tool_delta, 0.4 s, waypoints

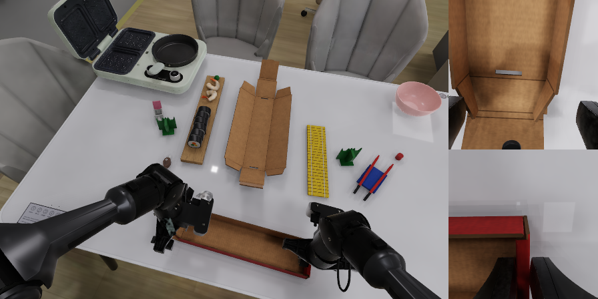R 193 670 139, 0 100 1, 96 0 -28, 9. L -113 646 215, -1 100 -1, -26 -2 -96, 83. Camera 695, 0 83 55, 100 0 0

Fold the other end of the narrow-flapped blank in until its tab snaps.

R498500501500499498491 L498493497503501500501
